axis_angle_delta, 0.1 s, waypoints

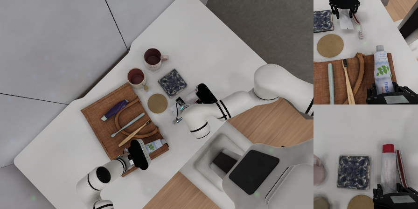R 323 -41 54, 16 -17 -97, -98 8 -17, 41. L 310 231 89, -18 -27 -94, -94 34 8, 45. Camera 369 82 916, 5 -5 -100, -73 -69 0

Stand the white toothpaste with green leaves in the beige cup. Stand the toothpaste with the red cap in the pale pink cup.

right position: 1.2 -0.5 2.6; rotation: 0.37 -0.79 -0.49 10.2; gripper: 2.8
left position: 2.2 -0.5 3.2; rotation: 0.34 -0.50 -0.80 15.0; gripper: 3.2
